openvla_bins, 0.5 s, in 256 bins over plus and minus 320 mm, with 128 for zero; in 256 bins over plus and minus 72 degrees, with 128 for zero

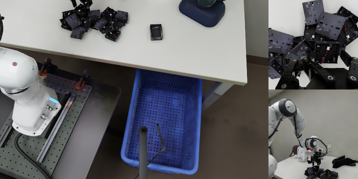R -267 -411 993, 2 48 88, -87 -42 25, 78. Camera 831, 0 -39 -92

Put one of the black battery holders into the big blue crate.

128 129 129 128 128 128 223
